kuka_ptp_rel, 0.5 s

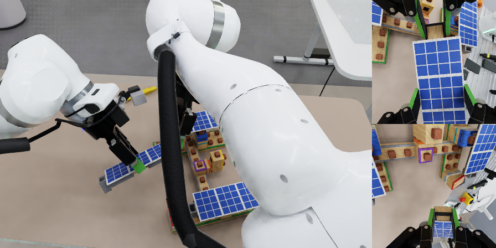R joints -106 -46 117 -71 58 61 90, 410 30 176, -60 13 -79, -76 -40 52, 31. L joints -35 -18 11 -141 -40 120 55, 352 117 159, -23 -56 -80, -76 -40 50, 72. Camera 7 -29 738, 63 5 -77, 8 -100 0

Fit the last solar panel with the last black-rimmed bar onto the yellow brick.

R: PTP_REL {A1 -0.37, A2 -0.13, A3 0.02, A4 0.60, A5 0.17, A6 -0.37, A7 0.16}
R: GRIP(46.1)
L: PTP_REL {A1 -0.08, A2 0.05, A3 -0.13, A4 0.17, A5 -0.15, A6 0.19, A7 -0.18}
L: GRIP(32.3)
